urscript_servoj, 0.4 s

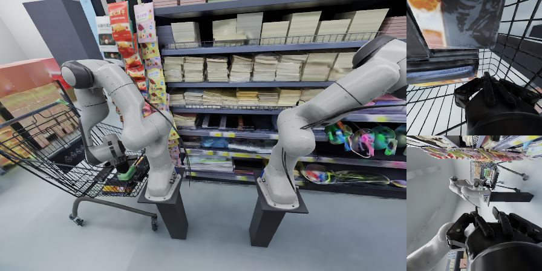R joints -101 37 53 -136 19 81 122, 253 -348 190, -25 97 -2, 1 -2 -100, 48. L joints 63 32 16 -155 36 166 -129, 10 570 -104, -33 -23 -91, -14 -94 29, 1. Camera -526 -7 689, 80 11 -58, 10 -99 -6
servoj([-1.7580, 0.6460, 0.9239, -2.3672, 0.3246, 1.4162, 2.1256]) # right
rq_move(116) # right
servoj([1.1032, 0.5594, 0.2791, -2.7034, 0.6327, 2.9060, -2.2428]) # left
rq_move(253) # left

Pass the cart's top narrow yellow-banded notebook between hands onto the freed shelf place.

servoj([-1.7481, 0.6301, 0.9302, -2.3912, 0.2902, 1.3788, 2.1140]) # right
servoj([1.0769, 0.6017, 0.2908, -2.6871, 0.6374, 2.9382, -2.2761]) # left
rq_move(252) # left
